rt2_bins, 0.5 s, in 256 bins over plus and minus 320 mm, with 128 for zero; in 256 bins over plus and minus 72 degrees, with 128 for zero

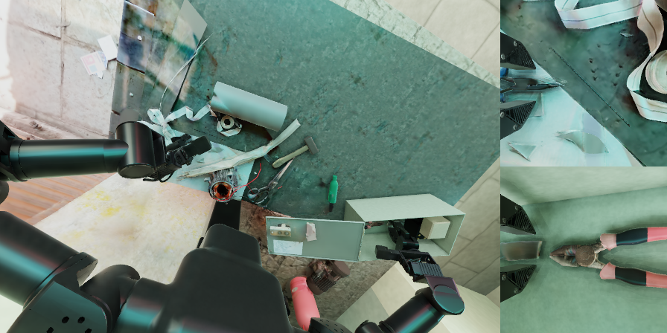R 184 -726 25, 13 -23 -97, 85 52 -1, 37. L 132 278 15, -1 0 -100, -63 -77 0, 39. Camera 408 148 750, -33 -16 -93, 45 -90 0

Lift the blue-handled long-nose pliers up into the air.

0 128 128 148 128 128 128 161 128 128 128 128 127 128 255
